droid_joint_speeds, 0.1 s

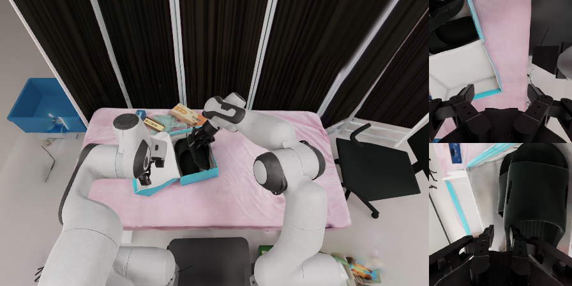R joints 3 39 20 -94 35 120 -53, 573 111 141, -31 61 -73, 2 -76 -65, 28. L joints 1 -41 1 -154 0 114 45, 332 259 306, 2 0 -100, -100 -2 -2, 85. Camera -83 18 1171, 54 0 -84, 3 -100 2

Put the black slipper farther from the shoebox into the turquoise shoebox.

[-0.08, -0.28, -0.03, -0.10, -0.09, -0.14, 0.06, 0.67, 0.00, 0.00, 0.00, 0.00, 0.00, 0.00, 0.00, 0.00]
